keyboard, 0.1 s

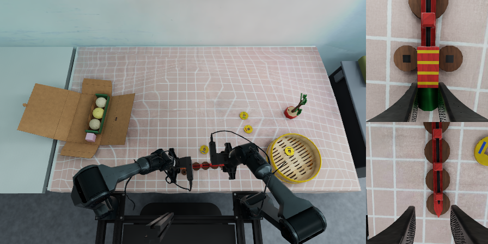R 169 933 155, -18 98 -1, -6 0 100, 34. L -33 994 150, 21 98 3, 6 2 -100, 19. Camera 1016, 0 94 35, 100 0 0

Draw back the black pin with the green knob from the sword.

R> d1 r1 x1 L> a1 x14
